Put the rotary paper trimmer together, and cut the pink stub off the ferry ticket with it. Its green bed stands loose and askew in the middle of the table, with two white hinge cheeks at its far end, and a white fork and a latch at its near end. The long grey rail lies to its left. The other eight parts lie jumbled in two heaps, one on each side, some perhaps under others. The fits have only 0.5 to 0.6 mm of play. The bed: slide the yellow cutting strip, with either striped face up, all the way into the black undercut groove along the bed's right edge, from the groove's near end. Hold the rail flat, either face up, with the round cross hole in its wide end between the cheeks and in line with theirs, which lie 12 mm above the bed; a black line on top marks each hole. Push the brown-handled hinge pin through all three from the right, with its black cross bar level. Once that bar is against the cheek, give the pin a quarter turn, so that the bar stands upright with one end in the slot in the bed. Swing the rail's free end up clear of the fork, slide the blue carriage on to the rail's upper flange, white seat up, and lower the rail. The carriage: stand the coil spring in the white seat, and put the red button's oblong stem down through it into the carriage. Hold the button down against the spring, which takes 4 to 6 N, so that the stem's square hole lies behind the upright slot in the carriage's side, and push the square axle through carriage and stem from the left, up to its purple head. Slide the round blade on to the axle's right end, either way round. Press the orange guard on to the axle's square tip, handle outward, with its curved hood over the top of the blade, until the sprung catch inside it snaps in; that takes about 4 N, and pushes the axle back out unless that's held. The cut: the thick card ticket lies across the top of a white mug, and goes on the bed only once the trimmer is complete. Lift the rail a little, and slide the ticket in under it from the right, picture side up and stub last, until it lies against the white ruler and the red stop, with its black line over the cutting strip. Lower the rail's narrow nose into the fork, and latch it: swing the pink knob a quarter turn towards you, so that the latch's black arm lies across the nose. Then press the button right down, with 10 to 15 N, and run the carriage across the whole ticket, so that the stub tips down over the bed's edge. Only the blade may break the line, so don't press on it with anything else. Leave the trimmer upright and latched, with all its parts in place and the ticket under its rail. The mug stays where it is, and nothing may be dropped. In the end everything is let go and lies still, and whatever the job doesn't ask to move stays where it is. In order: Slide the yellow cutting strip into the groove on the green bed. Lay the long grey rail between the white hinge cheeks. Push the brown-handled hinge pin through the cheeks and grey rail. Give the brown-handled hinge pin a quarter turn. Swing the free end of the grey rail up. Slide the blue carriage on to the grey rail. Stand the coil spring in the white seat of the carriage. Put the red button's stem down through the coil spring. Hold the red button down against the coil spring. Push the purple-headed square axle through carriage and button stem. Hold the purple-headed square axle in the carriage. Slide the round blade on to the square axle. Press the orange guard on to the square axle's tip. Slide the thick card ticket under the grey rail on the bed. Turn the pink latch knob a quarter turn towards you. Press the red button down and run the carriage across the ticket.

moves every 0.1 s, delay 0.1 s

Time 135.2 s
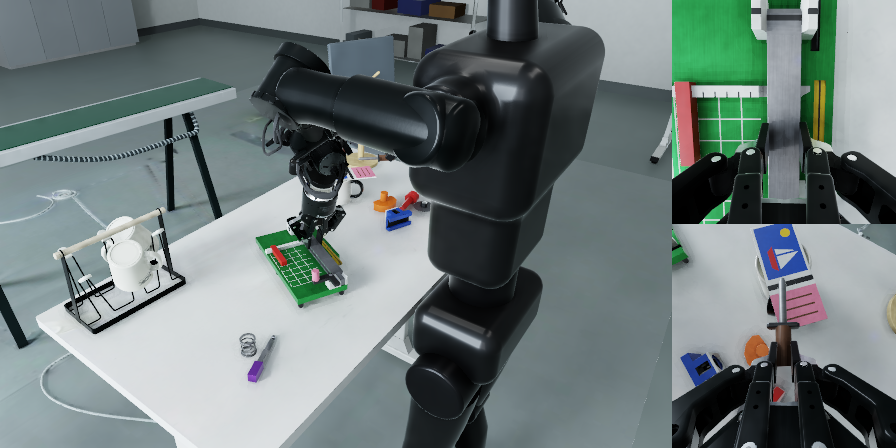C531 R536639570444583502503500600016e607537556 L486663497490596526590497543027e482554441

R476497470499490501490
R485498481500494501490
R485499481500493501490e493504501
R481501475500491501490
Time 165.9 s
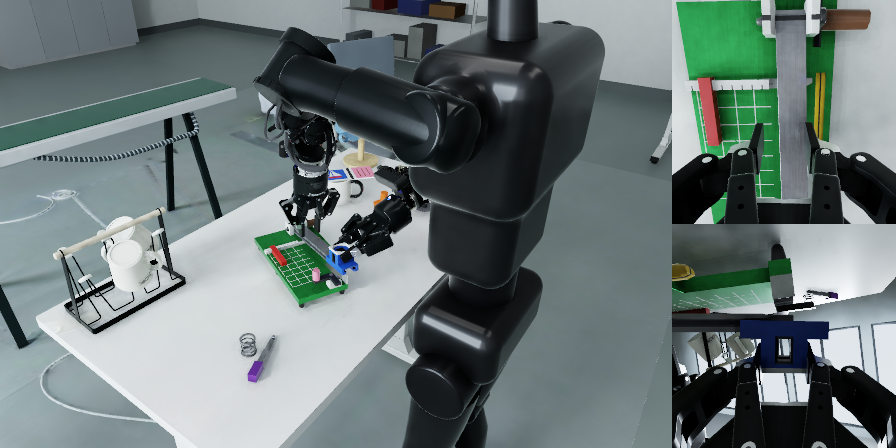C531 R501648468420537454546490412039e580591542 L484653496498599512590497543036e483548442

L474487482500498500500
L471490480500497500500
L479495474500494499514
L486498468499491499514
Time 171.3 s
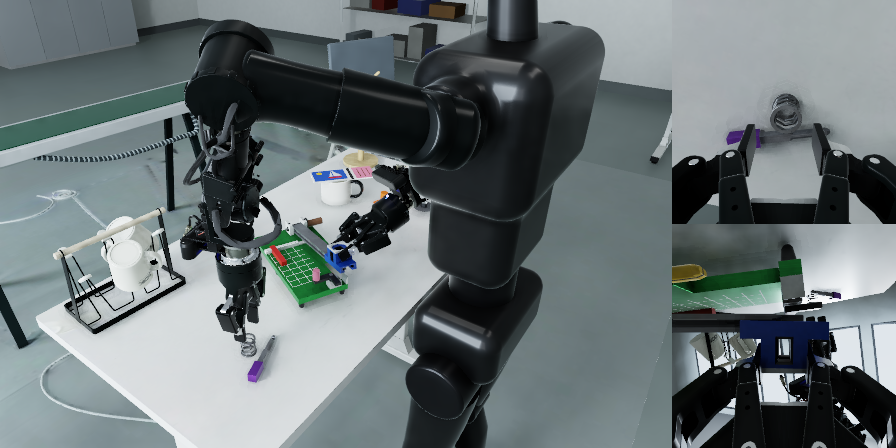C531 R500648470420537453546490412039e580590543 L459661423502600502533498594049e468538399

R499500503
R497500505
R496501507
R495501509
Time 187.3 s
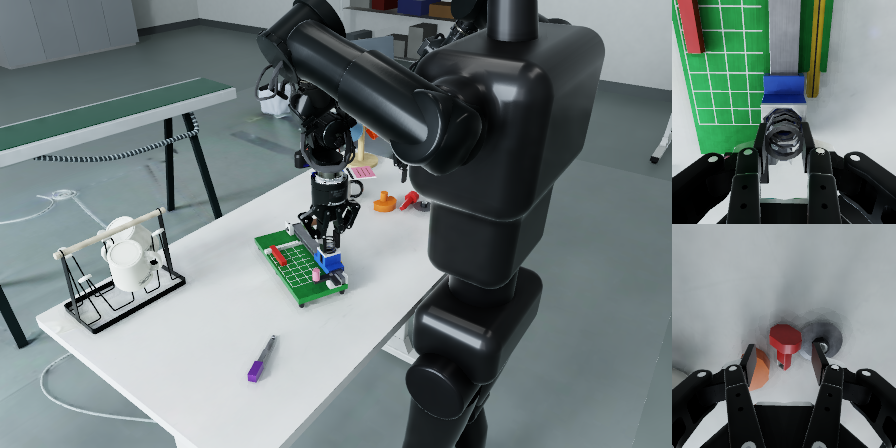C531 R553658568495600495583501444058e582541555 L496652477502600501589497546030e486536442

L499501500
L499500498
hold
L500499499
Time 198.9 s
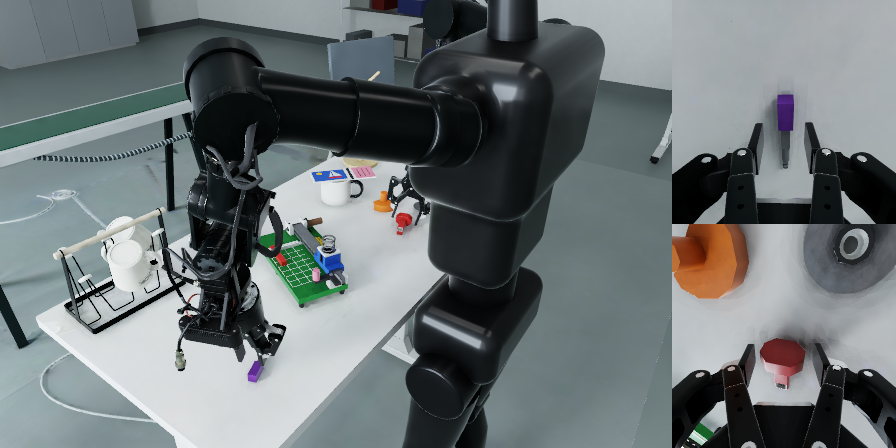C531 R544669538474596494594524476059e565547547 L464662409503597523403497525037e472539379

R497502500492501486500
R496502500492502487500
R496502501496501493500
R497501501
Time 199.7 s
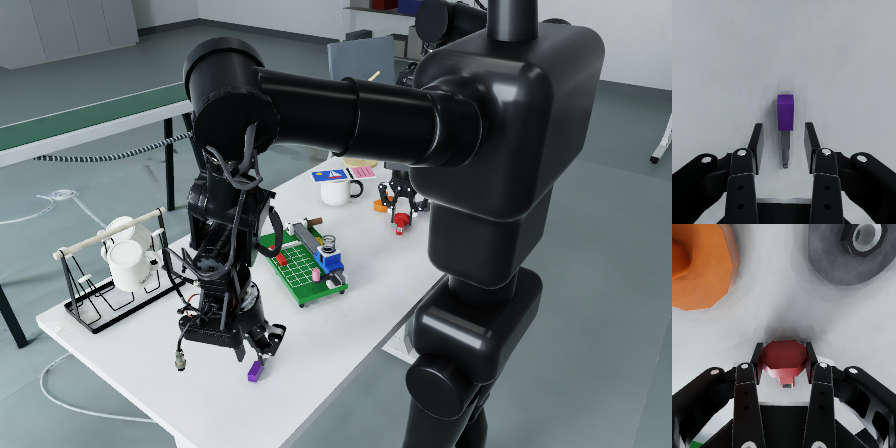C531 R543671538493598483596502472043e561548544 L464662409503597523403497525037e472539379

R500500500500500500460
R500500500500500500460
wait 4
R500481500
R500461500
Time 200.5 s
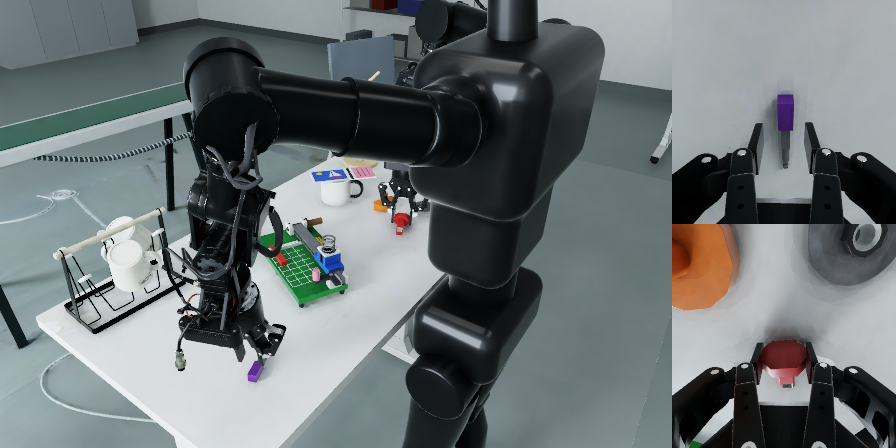C531 R543669538493598482596501472043e561546544 L464662409503597523403497525037e472539379

R496460498497506499490
R495467494494511498490
R492480490492514498490
R490490489492516498490
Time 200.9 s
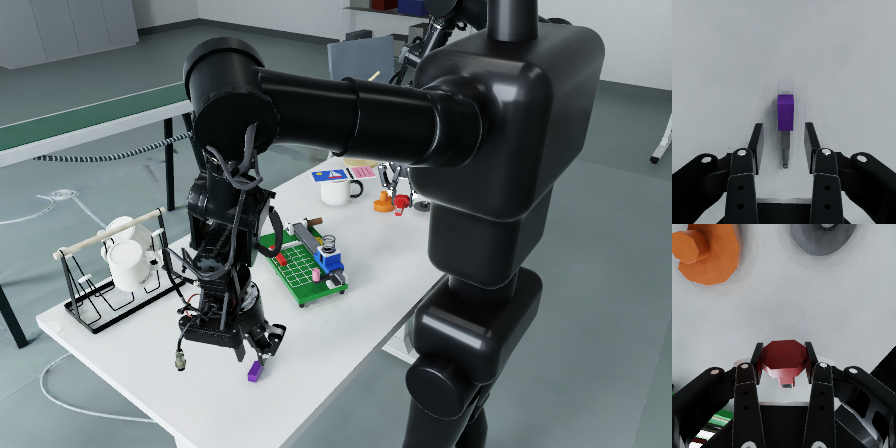C531 R541655536494597477592497462043e565536544 L464662409503597523403497525037e472539379

R490494491492516497490
R491494490491515497490
R490495490491516498490
R491495490492516497490
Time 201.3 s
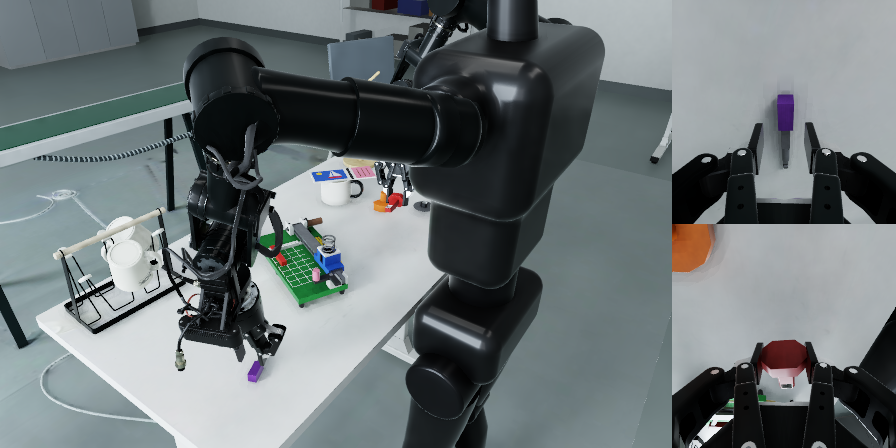C531 R537652531490593466581487442043e567536546 L464662409503597523403497525037e472539379

R491495491492516497490
R491494490491516497490
R492495490491516496490
R491495490491515495490
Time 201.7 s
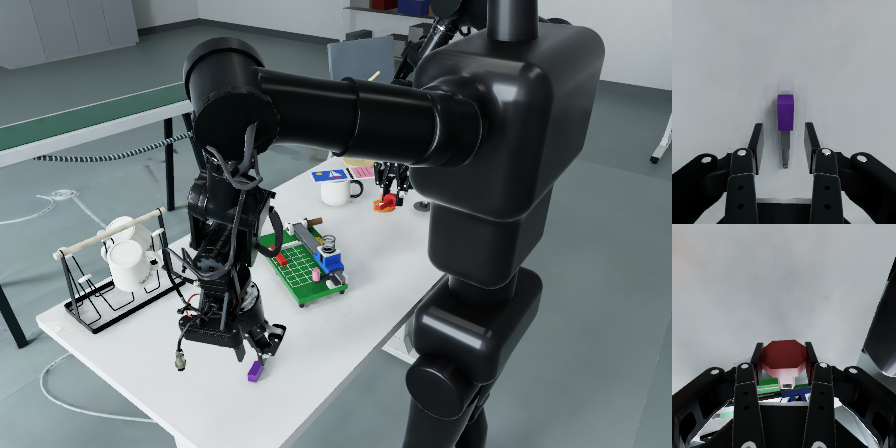C531 R534650526485589456564475427043e569539548 L464662409503597523403497525037e472539379

R491495491490514495490
R491495491490515495490
R492495491491515494490
R492495490491514494490
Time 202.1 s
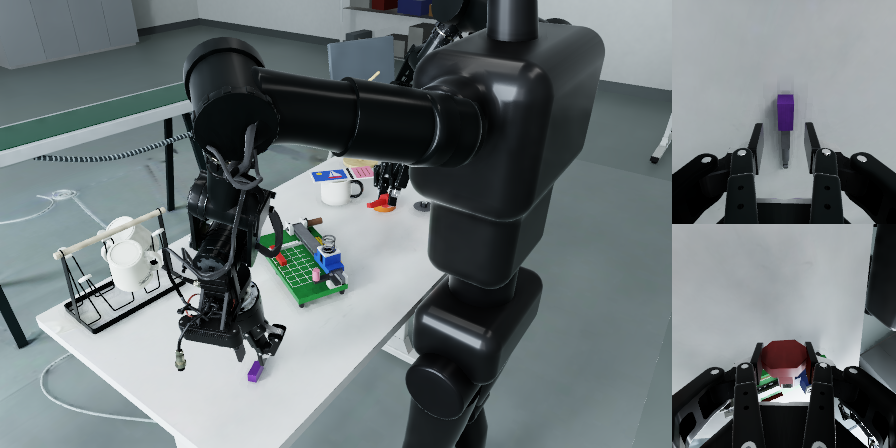C531 R530648522481583447544459420043e570542550 L464662409503597523403497525037e472539379

R491495490490514494490e511513509
R492495491490514494490e514514510
R491494491490515495490
R491495490490515494490
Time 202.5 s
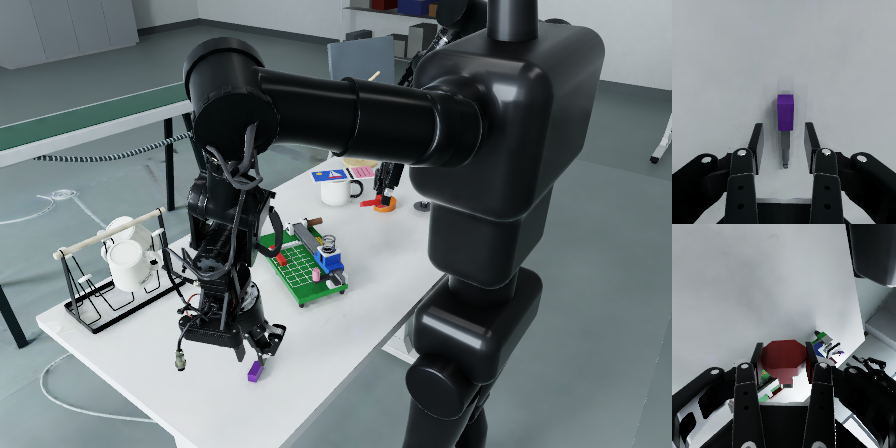C531 R527646517476576440523444420043e574546552 L464662409503597523403497525037e472539379

R492495490490514493490
R492495491490514493490e512514507
R492496491490514493490e515516508
R491495491489514493490
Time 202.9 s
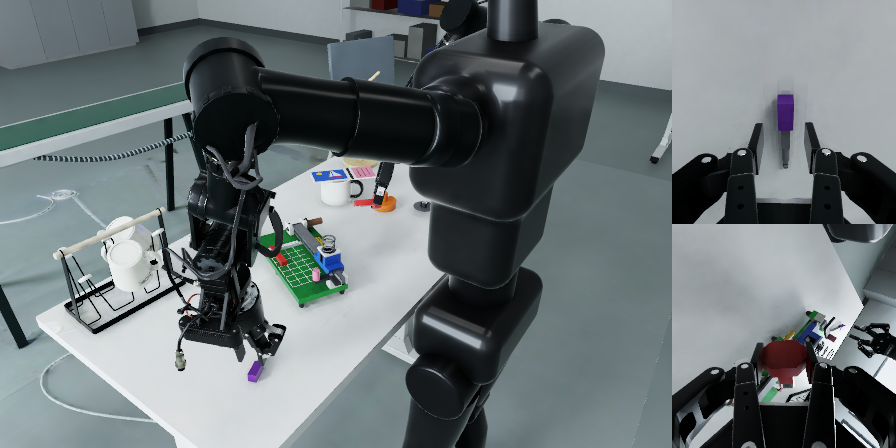C531 R523644513470569434500431428043e576550554 L464662409503597523403497525037e472539379

R491495491489513493490
R492496491490513493490
R493496490489512493490e512515504
R493495489489512492490e514517505
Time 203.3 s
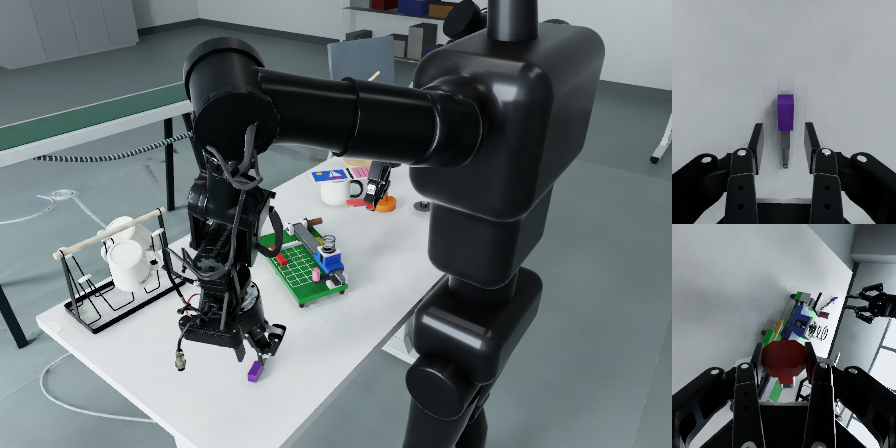C531 R519642509463561430480421442043e579555555 L464662409503597523403497525037e472539379

R491494491489514492490
R492494489489513493490
R494496489489512492490
R494495489489512492490
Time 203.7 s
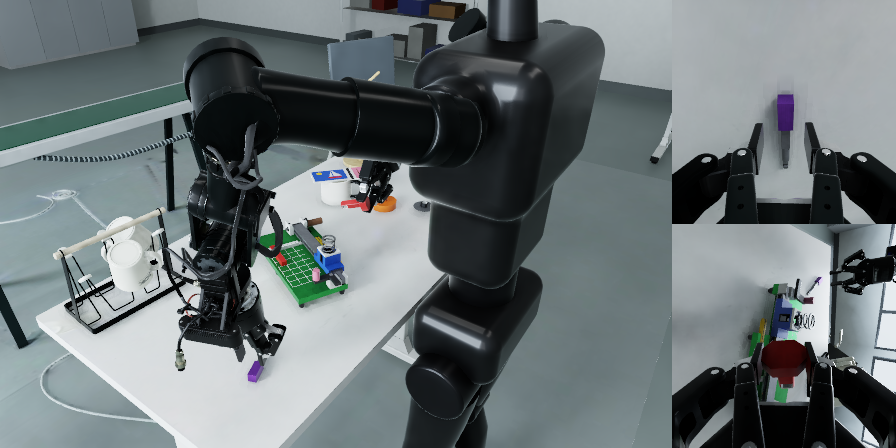C531 R516640504455553428461416462043e583560556 L464662409503597523403497525037e472539379

R494495488489512492490e507509501
R493496489489512492490e507510501
R492495490488512492490
R493495490488511492490
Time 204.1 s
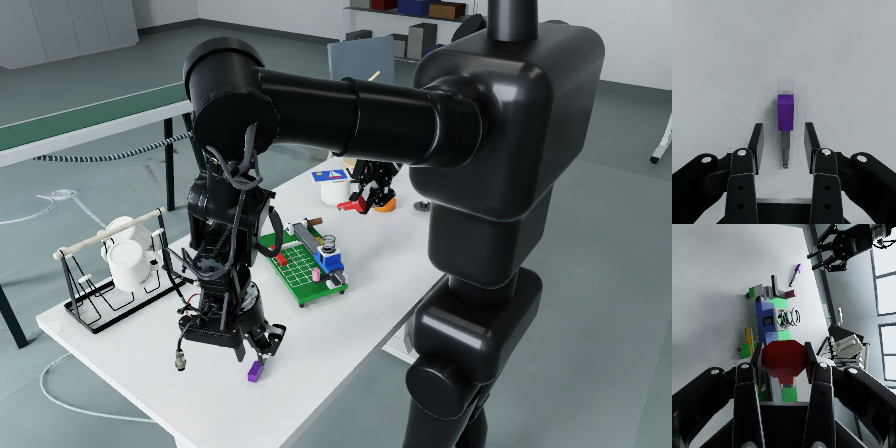C531 R512638500447547429446417485043e584563556 L464662409503597523403497525037e472539379

R494495488489511492490
R493496488489512492490
R493495488489511492490
R494495488489511492490
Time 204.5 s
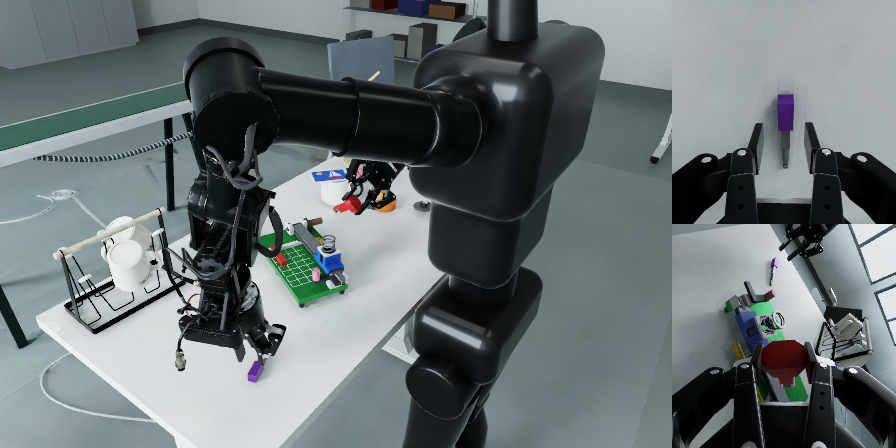C531 R509636496440541432437423510043e585565556 L464662409503597523403497525037e472539379

R493495488488511492490
R494496488488511491490
R493496489489511491490
R494495488489511492490
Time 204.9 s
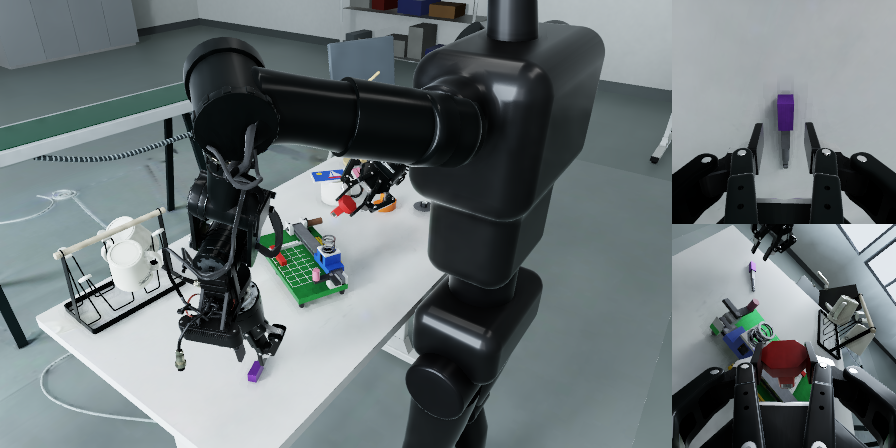C531 R505634492432537436432435535043e585567555 L464662409503597523403497525037e472539379

R494495487489511492490
R493494487488511491490
R493494488488511491490
R493494488489511491490
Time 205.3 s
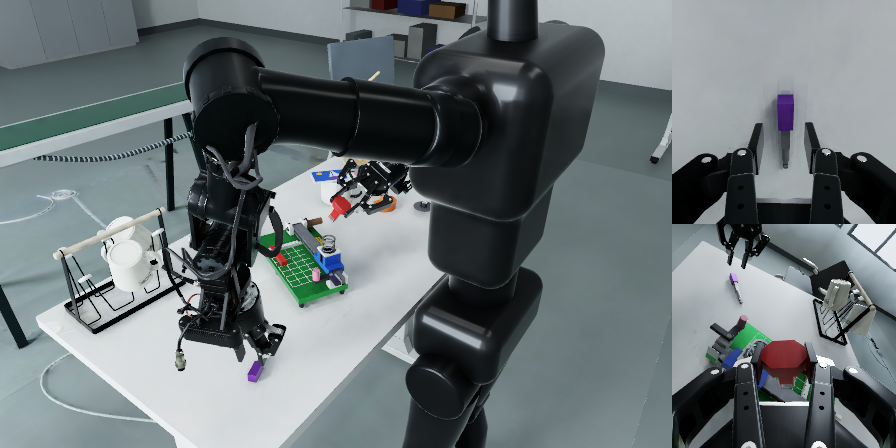C531 R502632487426535443433452557043e584569554 L464662409503597523403497525037e472539379

R493495488489511491490
R493494487488511491490e500512496
R493494487488511491490e500514495
R493494487489511492490
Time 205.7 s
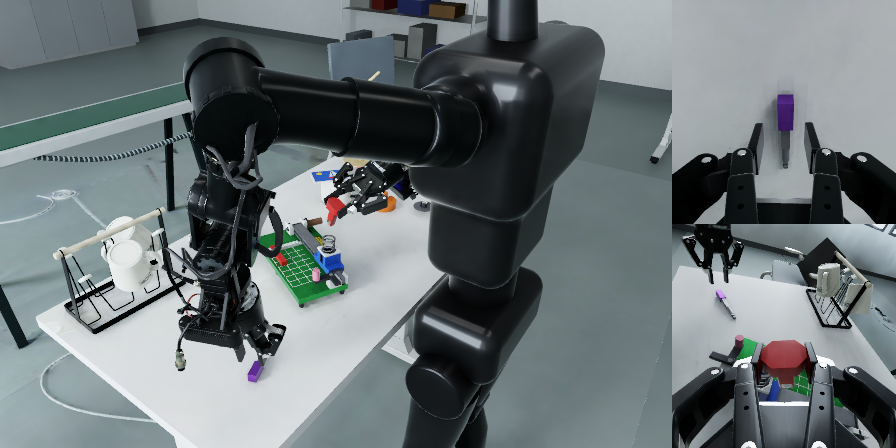C531 R498630483421536450440472575043e583573553 L464662409503597523403497525037e472539379

R493494488489510492490
R494494489490509492490
R496496492493506495490
R498501494496503498490
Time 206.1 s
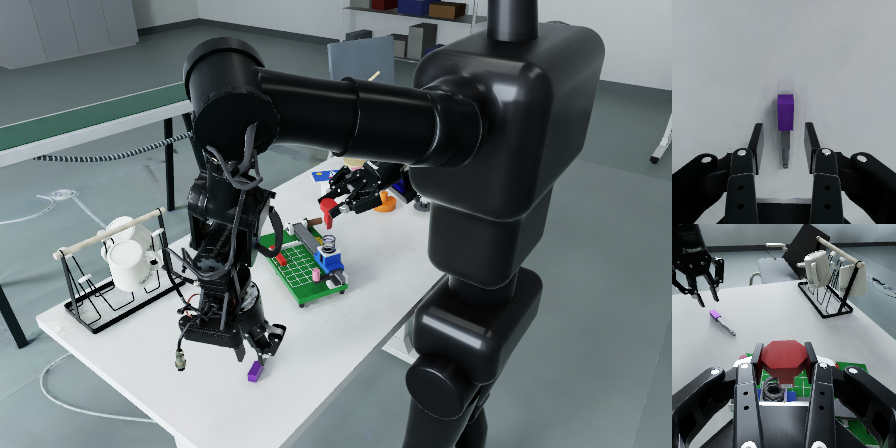C531 R495628479419538456449490586043e582577551 L464662409503597523403497525037e472539379

R499505497498502498490
R499507499498502498490
R498507499
R498507499498502499490
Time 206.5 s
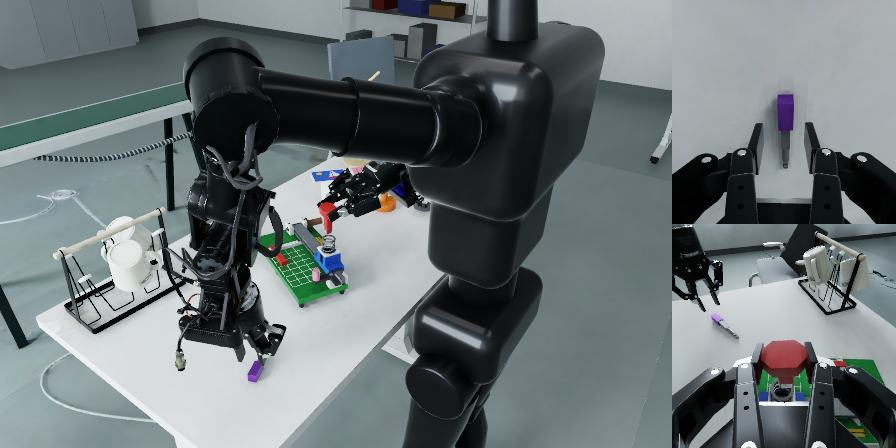C531 R495629478418539457452495587043e581580550 L464662409503597523403497525037e472539379

R499505499e505509497
R500502500e505507498
hold
hold
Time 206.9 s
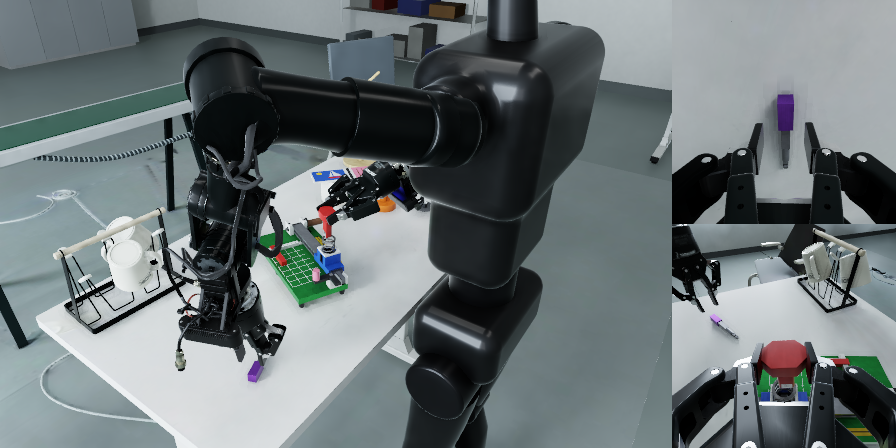C531 R494631477418539458453497588043e582582549 L464662409503597523403497525037e472539379

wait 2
R501502501500500499507
R502504501
R501505501
R500506501
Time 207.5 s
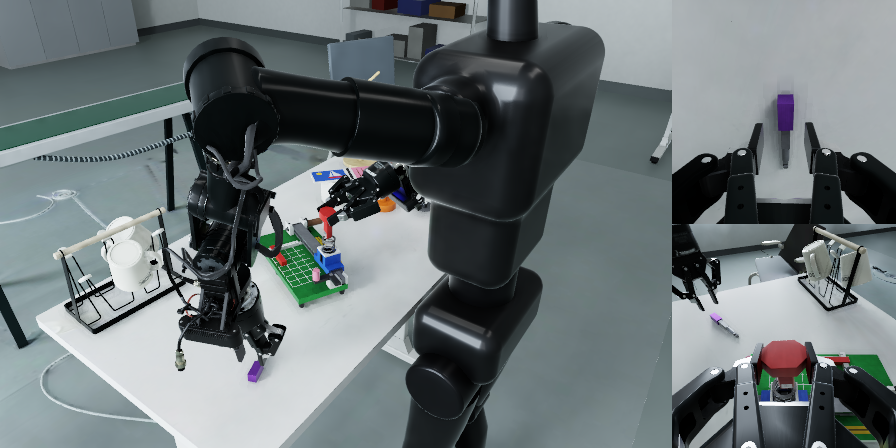C531 R495632478418539458453497588043e582583549 L464662409503597523403497525037e472539379

R500506500
R501507499
R501509499
R501510500
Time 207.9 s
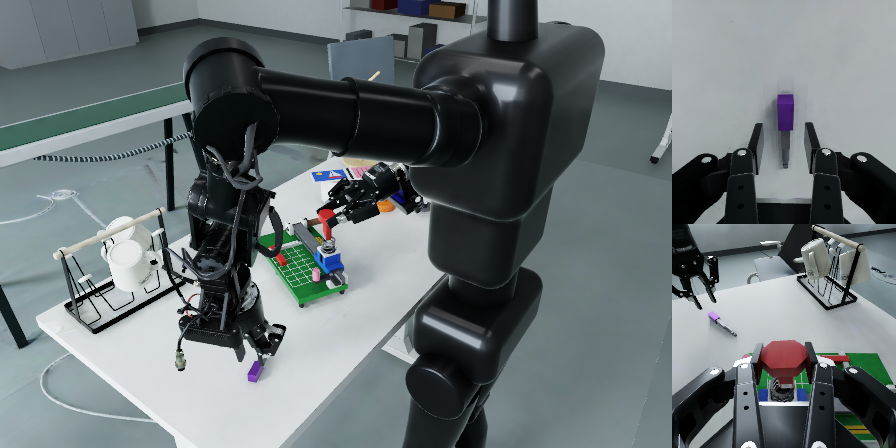C531 R494633478418539458453497588043e582583548 L464662409503597523403497525037e472539379

R501508500
R502508500
R502510500
R502510500
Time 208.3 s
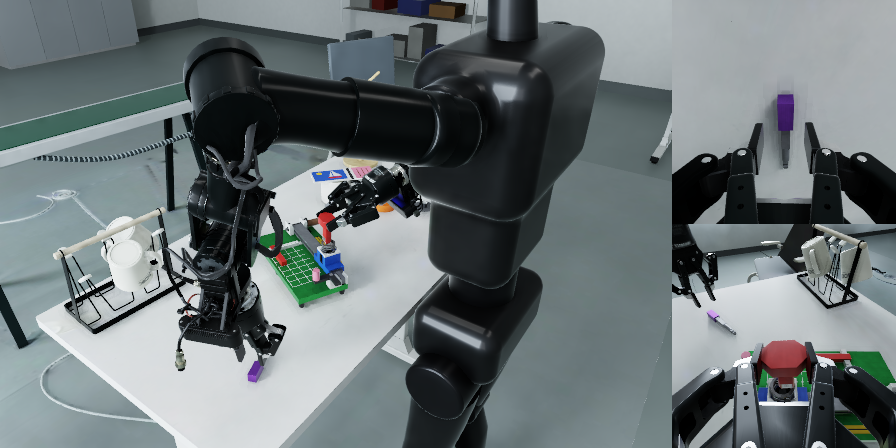C531 R494635478418538458453497588043e582585547 L464662409503597523403497525037e472539379

R502510500
R502512500
R503513500
R500500500500500500500
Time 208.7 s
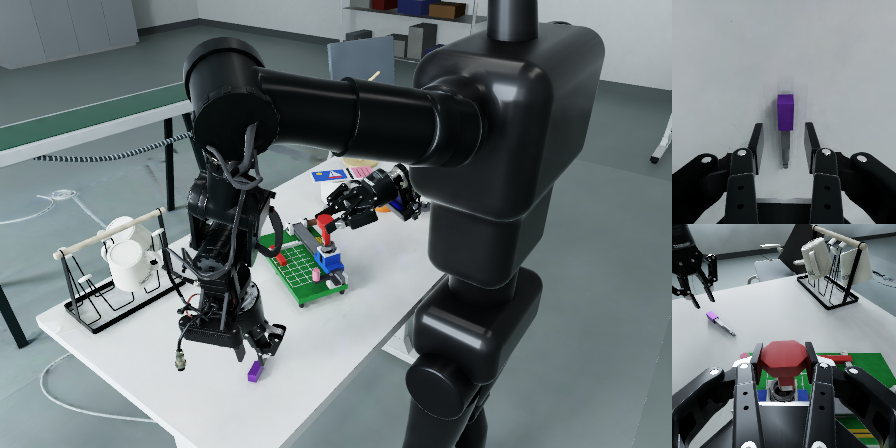C531 R493636477417536457453497588043e582586547 L464662409503597523403497525037e472539379

R500500500
hold
R501503501
R502503501
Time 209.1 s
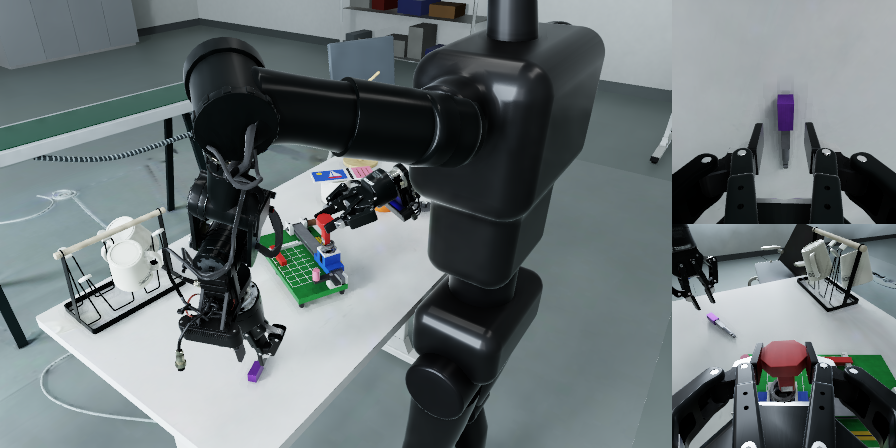C531 R493636477417536457453497588043e582586547 L464662409503597523403497525037e472539379

R504503502501500497500
R505504502502500496500
R505503503502500496500
R503503503
R501503502
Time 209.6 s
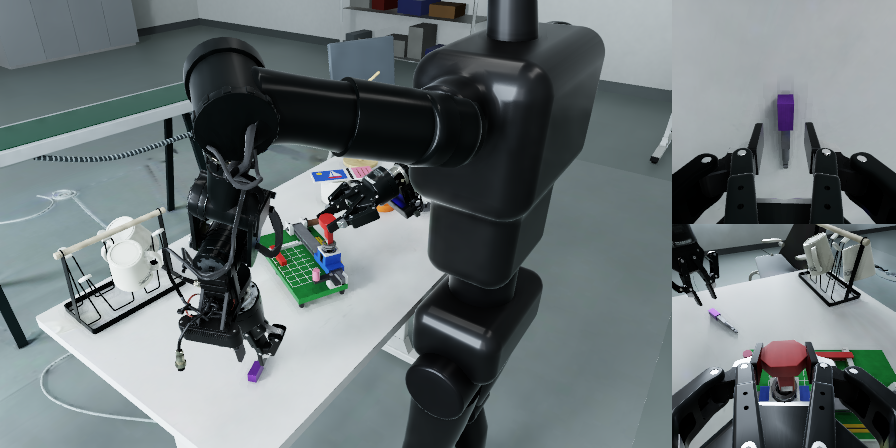C531 R494636478419539457453497588043e582584547 L464662409503597523403497525037e472539379

R502504501
R502504501
R502504501
R502503501
R501503501
R501502500
